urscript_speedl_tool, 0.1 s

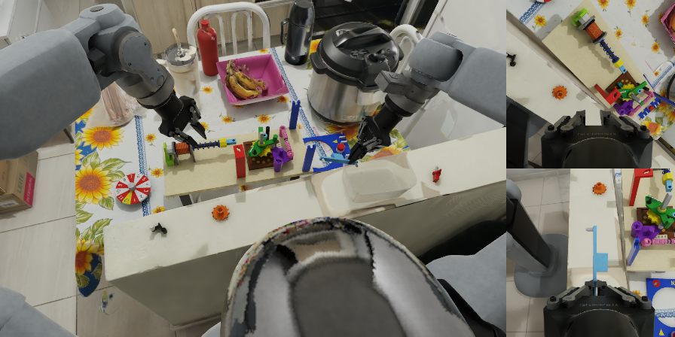R 244 706 462, -40 89 -22, -22 13 97, 5. L -119 611 452, 31 95 10, 50 -25 83, 24. Camera 1019, 0 85 53, 100 0 0

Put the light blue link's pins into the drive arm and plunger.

speedl(in_tool([0.208, -0.019, 0.069, 0.22, 0.54, -0.16]), a=5) # right
rq_move(255) # right
speedl(in_tool([-0.180, -0.043, -0.076, -0.09, -0.03, 0.92]), a=5) # left
rq_move(199) # left
